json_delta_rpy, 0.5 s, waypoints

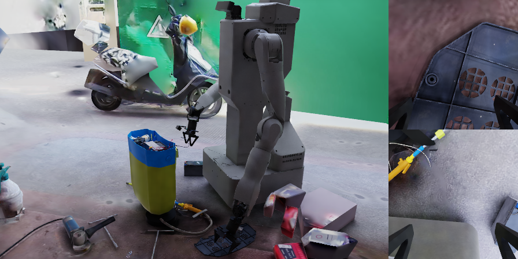R 290 -202 321, 26 18 -95, 2 -98 -19, 89. L 337 480 28, 44 1 -90, 46 -86 22, 88. Camera 942 1776 1176, -31 -89 -34, -94 33 0

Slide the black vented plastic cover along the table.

{"right": {"position": {"x": -0.1, "y": 0.2, "z": 0.1}}, "left": {"position": {"x": 5.7, "y": -54.7, "z": -3.5}, "rotation": {"roll": -0.4, "pitch": 1.3, "yaw": -4.5}, "grip": 0.99}}
